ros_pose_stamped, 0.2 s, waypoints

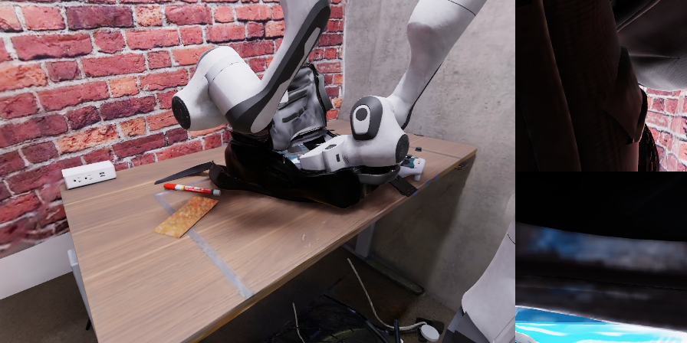R 557 71 92, 96 3 -28, -7 99 -13, 77. L 606 216 270, 20 -98 0, 96 19 -20, 13. Camera 36 715 377, 71 -58 -40, -63 -77 0
right_pose: {position: {x: 0.5575, y: 0.0712, z: 0.0923}, orientation: {x: -0.065, y: 0.797, z: -0.030, w: 0.599}}
right_gripper: {position: 0.0771}
left_pose: {position: {x: 0.6063, y: 0.2163, z: 0.2705}, orientation: {x: 0.393, y: 0.588, z: -0.500, w: 0.500}}
left_gripper: {position: 0.0129}

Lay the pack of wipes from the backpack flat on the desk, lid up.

right_pose: {position: {x: 0.5784, y: 0.0812, z: 0.0964}, orientation: {x: -0.063, y: 0.773, z: -0.010, w: 0.631}}
right_gripper: {position: 0.0780}
left_pose: {position: {x: 0.6062, y: 0.2163, z: 0.2704}, orientation: {x: 0.392, y: 0.588, z: -0.501, w: 0.500}}
left_gripper: {position: 0.0105}
